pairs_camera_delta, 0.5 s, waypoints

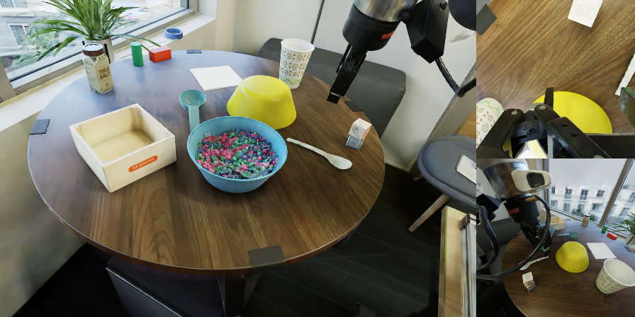R 197 -140 570, -6 51 86, -44 76 -48, 67. Camera 386, 10 -74 -67

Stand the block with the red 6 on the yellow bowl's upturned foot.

position x=+59 y=+29 z=+7 rotation rx=-15.4 ry=+9.5 rz=+13.8 grip=-9
